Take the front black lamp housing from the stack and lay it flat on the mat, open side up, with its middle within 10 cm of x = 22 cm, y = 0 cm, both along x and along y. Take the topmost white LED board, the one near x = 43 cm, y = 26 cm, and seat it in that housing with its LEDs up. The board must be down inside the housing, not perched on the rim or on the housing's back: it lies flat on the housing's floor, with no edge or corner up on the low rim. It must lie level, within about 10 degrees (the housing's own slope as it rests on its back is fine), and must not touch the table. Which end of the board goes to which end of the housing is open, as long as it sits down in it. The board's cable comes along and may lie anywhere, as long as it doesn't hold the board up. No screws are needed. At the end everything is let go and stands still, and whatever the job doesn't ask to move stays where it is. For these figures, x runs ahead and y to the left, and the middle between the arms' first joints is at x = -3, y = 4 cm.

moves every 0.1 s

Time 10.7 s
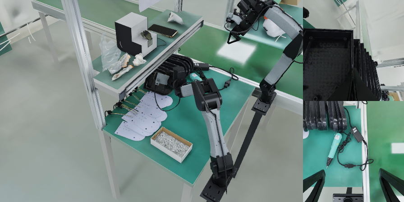C545 R607693567461588525557502582098 L514739546457530585525413542002

L524462474501500506498
L526459472501499508498
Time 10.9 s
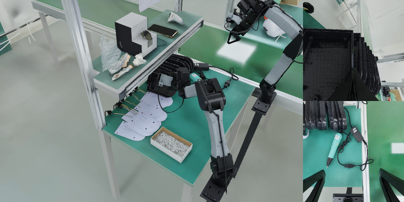C545 R607693567461588525557502582098 L520739542459533585526414545002

L522456475502498509498
L522459476498497512498
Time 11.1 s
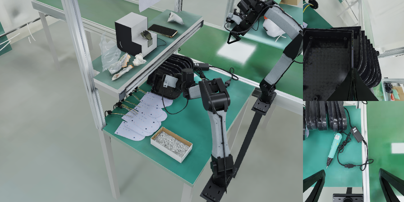C545 R607693567461588525557502582098 L525739538460536584528417549002

L521462476494496515498
L513463480496496514498
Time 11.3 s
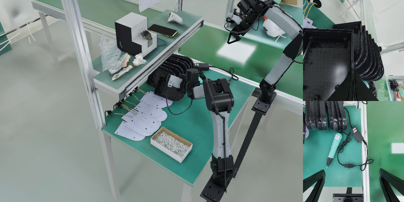C545 R607693567461588525557502582098 L531739534459540582531422554002

L514466479494496516498
L515469477492496517498
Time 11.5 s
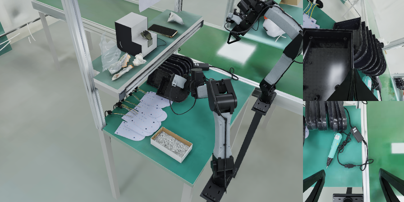C545 R607693567461588525557502582098 L534739532458542580534425557002

L510470480494495515498
L513471479492496515498
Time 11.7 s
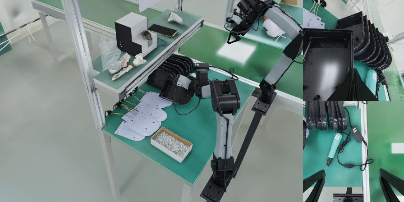C545 R607693567461588525557502582098 L539741529456546577539433563002

L514473478491495516498
L508474480493495514498
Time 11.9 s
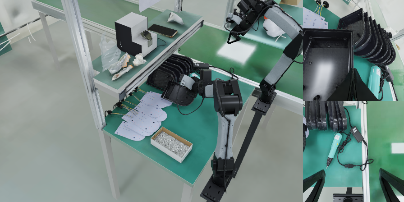C545 R607693567461588525557502582098 L544741525453550573543441568002

L513477480492495515498
L514481479490494516498
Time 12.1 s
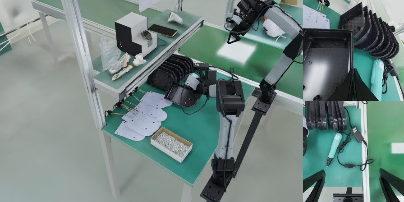C545 R607693567461588525557502582098 L548743523451553570547448572002

L507479482493494515498
L511481482491494515498
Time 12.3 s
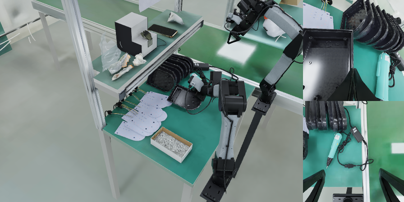C545 R607693567461588525557502582098 L553745520449556565550457575002

L512482482490494516498
L506479486493494514498
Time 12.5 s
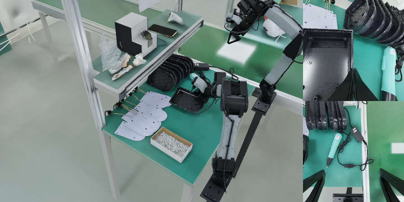C545 R607693567461588525557502582098 L557747516446558561552467578002

L511482489493494514498
L513488488491493515498
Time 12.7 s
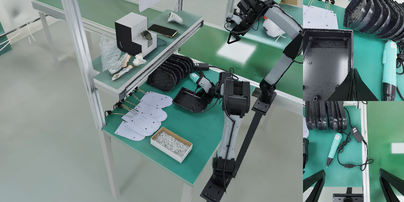C545 R607693567461588525557502582098 L561746515443558558554473580002

L508490490492493514498
L509499489490494514498
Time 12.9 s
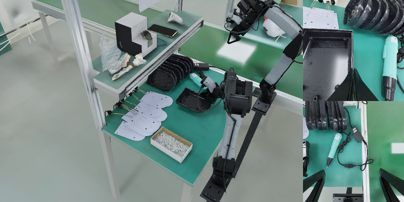C545 R607693567461588525557502582098 L566747513441559555556481581002

L505503487489493514498
L500498491492493513498
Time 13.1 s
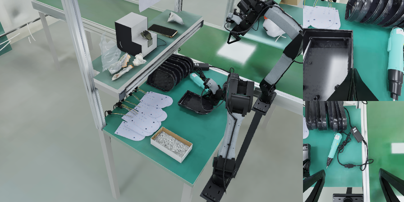C545 R607693567461588525557502582098 L568751511438560550556490583002

L496499493497494510498
L493498495501495508498
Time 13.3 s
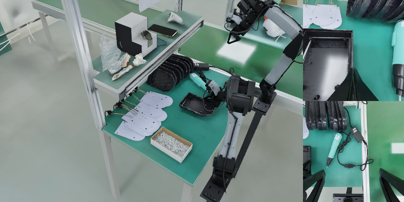C545 R607693567461588525557502582098 L570753510436561547555494583002

L491499497504495507498
L491500498504495507498
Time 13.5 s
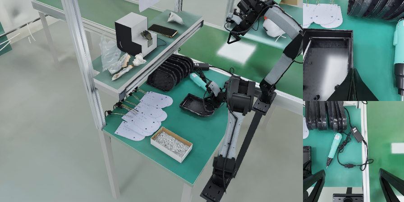C545 R607693567461588525557502582098 L570754509435561546555495584002

L492501499504496507498
L492498501504496506498
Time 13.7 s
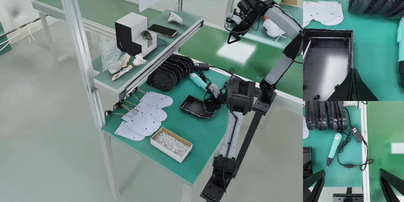C545 R607693567461588525557502582098 L570757509435561546554495584002

L491496502505496506498
L491496502505496506498
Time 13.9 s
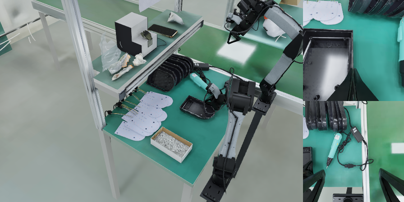C545 R607693567461588525557502582098 L570757509434560546554495584002

L491499501504497505498
L491500501504497505498
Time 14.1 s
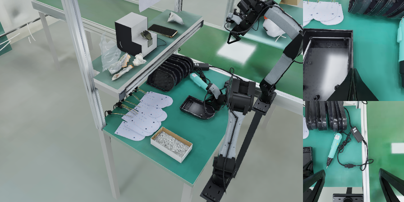C545 R607693567461588525557502582098 L570757509434559546554495584002

L491499501503497504498
L491499501502497504498
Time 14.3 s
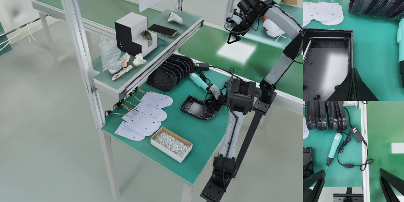C545 R607693567461588525557502582098 L570758509433558547554494584002

L492498501502498503498
L492498501502498503498
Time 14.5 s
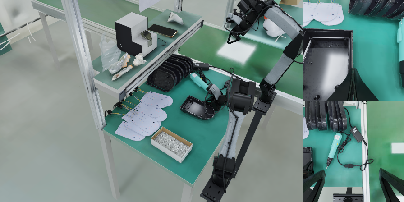C545 R607693567461588525557502582098 L570758509433558547554494584002

L492498501502498503520
L492498501501498503520
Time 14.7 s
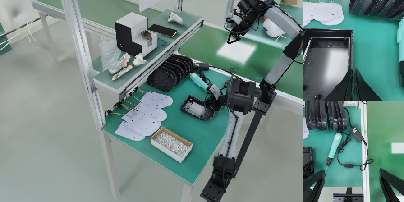C545 R607693567461588525557502582098 L570758509433557547553494584014

L493498500501498503514
L493496500501498503500
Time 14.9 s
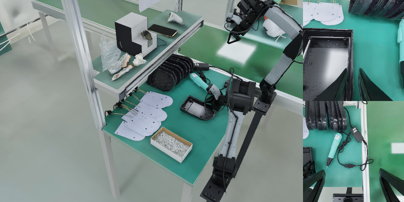C545 R607693567461588525557502582098 L570758509432557547553494584021

L494496500
L495497500
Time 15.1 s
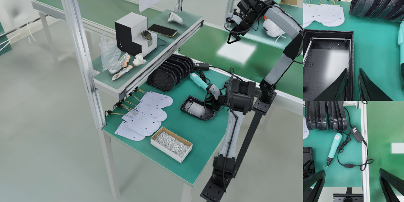C545 R607693567461588525557502582098 L569758509431556546552494585021

L497498500
hold
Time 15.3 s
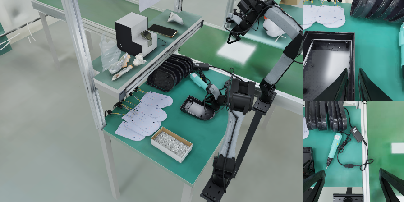C545 R607693567461588525557502582098 L569757509431555546552494585021

hold
hold
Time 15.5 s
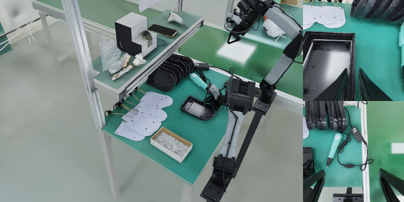C545 R607693567461588525557502582098 L569757509430555546552494585021

L500488500499501499500
L499476500498502498500
L491456497496503496500
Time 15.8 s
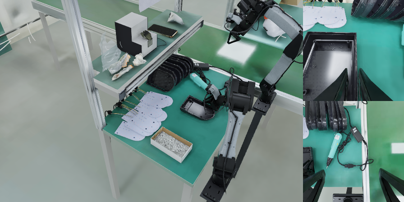C545 R607693567461588525557502582098 L568757508430556544552498585021

L484435497496505493500
L475437494498505491520
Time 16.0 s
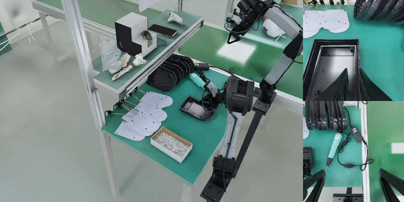C545 R607693567461588525557502582098 L565753507431558543553500585021

L469451491499506491520
L467475486497507492511
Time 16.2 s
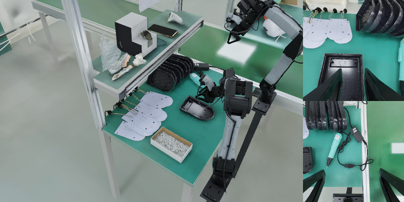C545 R607693567461588525557502582098 L557741506433560543552497585040

L480495487495507494500
L481497491496508494515
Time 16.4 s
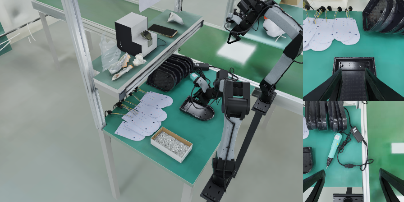C545 R607693567461588525557502582098 L551743502434563540553501585044

L480492494499508493515
L473486492501508492508
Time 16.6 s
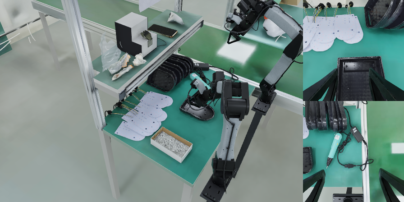C545 R607693567461588525557502582098 L546745500436566539554504584055

L478482496504506493500
L479483497504507494516
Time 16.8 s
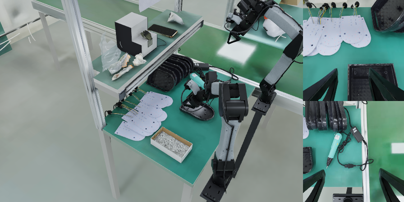C545 R607693567461588525557502582098 L540744497437568537554504584055

L479486497503509494516
L473488493502509493508
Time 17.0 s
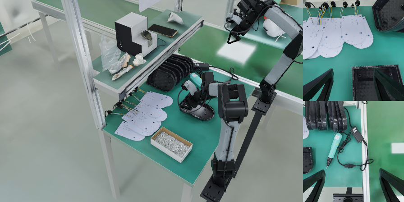C545 R607693567461588525557502582098 L535744495439570537556504583071

L478485497503507494500
L479484499504508494516
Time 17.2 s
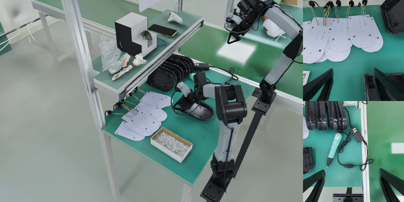C545 R607693567461588525557502582098 L529744493441572536556504583074

L479485499504509494516
L474486496504510494508
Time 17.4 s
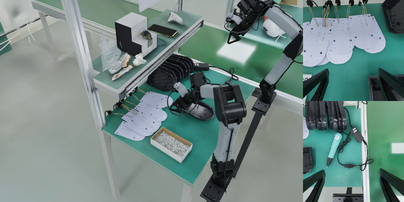C545 R607693567461588525557502582098 L524745491443574536557504582086

L478485497504508496500
L480487499504509496512
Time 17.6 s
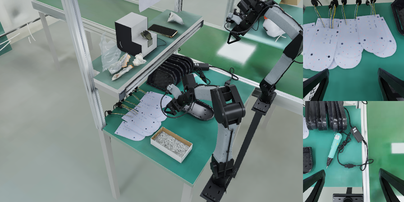C545 R607693567461588525557502582098 L518745488445576534558505582089

L480490500504509496512
L474493498504509495506
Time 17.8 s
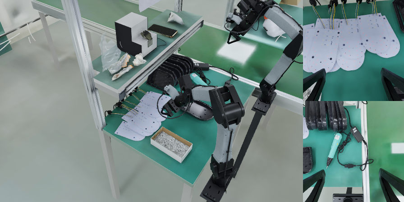C545 R607693567461588525557502582098 L514746486447577535559505580097

L478492499505507496500
L480498501504509496500
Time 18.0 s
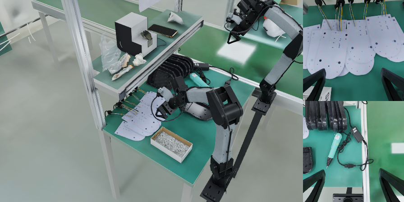C545 R607693567461588525557502582098 L509746484448578534559504581097

L480504503504510496500
L475510502503510495500
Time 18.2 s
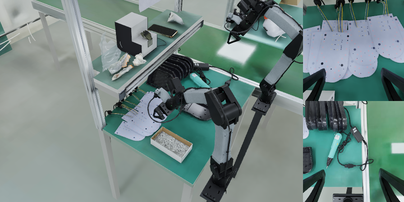C545 R607693567461588525557502582098 L506747483450579535561504579097

L479508503503508496500
L482508505503508496500
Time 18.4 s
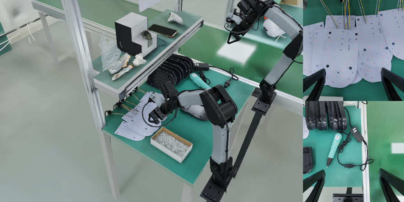C545 R607693567461588525557502582098 L499752478453582532561505579097

L484503510505509497500
L482501511505508498500
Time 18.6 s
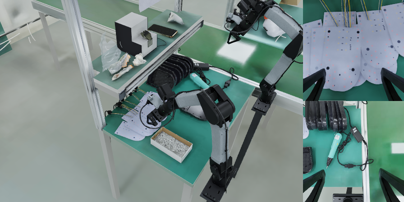C545 R607693567461588525557502582098 L497755478456584532564504577097

L481500510506507499500
L484496512506506499500
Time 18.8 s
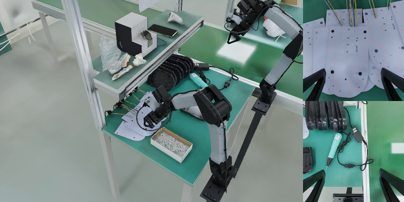C545 R607693567461588525557502582098 L494758476457585531564505577097

L489493515507506500500
L490491516507506500500
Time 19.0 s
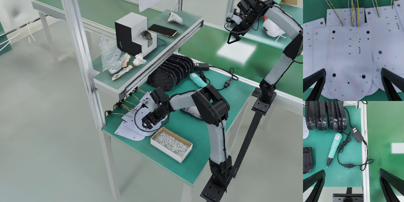C545 R607693567461588525557502582098 L492759476458585531565504576097

L491491515507505500500
L491492514506505500500
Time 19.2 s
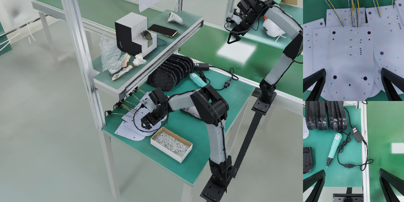C545 R607693567461588525557502582098 L491759476458585531566504575097

L491492513506504500500
L491492513506504500500
